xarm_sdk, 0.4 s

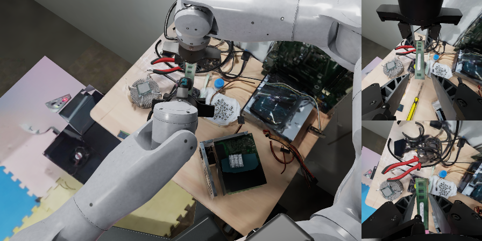R 448 -245 154, 0 0 -100, -69 -72 0, 26. L 370 -177 176, 45 -42 -78, -67 -74 1, 45. Camera 113 16 900, 29 -20 -94, -57 -82 0
right.set_servo_cartesian([447.8, -245.1, 154.0, -179.9, -0.2, -44.0])
right.set_gripper_position(269)
left.set_servo_cartesian([370.1, -176.9, 176.2, 179.1, -38.3, -41.5])
left.set_gripper_position(467)

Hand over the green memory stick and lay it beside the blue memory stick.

right.set_servo_cartesian([447.3, -244.9, 152.9, -180.2, -0.1, -44.1])
right.set_gripper_position(0)
left.set_servo_cartesian([373.9, -179.9, 169.9, 179.9, -38.3, -42.2])
left.set_gripper_position(451)
